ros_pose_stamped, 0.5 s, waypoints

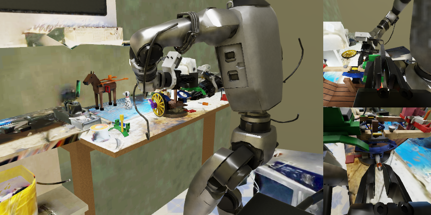R 203 -51 47, 35 86 -37, 93 -37 0, 13. L 151 25 138, -22 -97 -8, -97 22 2, 6. Camera -363 749 302, 64 -71 -29, -74 -67 0
right_pose: {position: {x: 0.2032, y: -0.0507, z: 0.0467}, orientation: {x: -0.686, y: -0.463, z: -0.464, w: 0.316}}
right_gripper: {position: 0.0126}
left_pose: {position: {x: 0.1511, y: 0.0248, z: 0.1381}, orientation: {x: 0.463, y: -0.569, z: 0.418, w: 0.536}}
left_gripper: {position: 0.0060}

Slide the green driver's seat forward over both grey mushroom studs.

right_pose: {position: {x: 0.2033, y: -0.0508, z: 0.0468}, orientation: {x: -0.686, y: -0.462, z: -0.465, w: 0.315}}
right_gripper: {position: 0.0127}
left_pose: {position: {x: 0.1527, y: 0.0273, z: 0.1381}, orientation: {x: 0.468, y: -0.567, z: 0.423, w: 0.530}}
left_gripper: {position: 0.0000}
